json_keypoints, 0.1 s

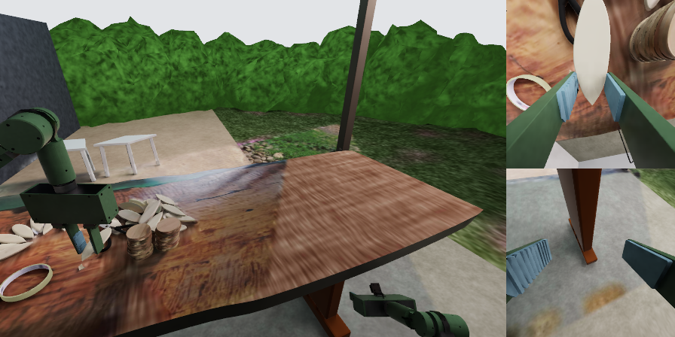R 684 -388 -306, 74 2 -67, 2 -100 -1, 86. L 543 366 62, 0 0 -100, -3 -100 0, 33. Base. Camera 132 -1 456, 90 0 -44, 0 -100 0
{"right": {"points": [595.3, -391.3, -225.0, 683.1, -335.5, -304.9, 685.0, -441.4, -306.4]}, "left": {"points": [543.0, 366.1, 182.1, 542.3, 339.5, 62.2, 544.1, 392.2, 62.1]}, "base": [0.0, 0.0, 0.000]}

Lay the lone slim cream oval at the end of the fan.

{"right": {"points": [595.2, -391.4, -225.1, 683.0, -335.7, -305.0, 685.0, -441.6, -306.5]}, "left": {"points": [559.8, 372.4, 186.4, 561.6, 354.6, 66.7, 563.6, 386.4, 66.3]}, "base": [0.0, 0.0, 0.001]}
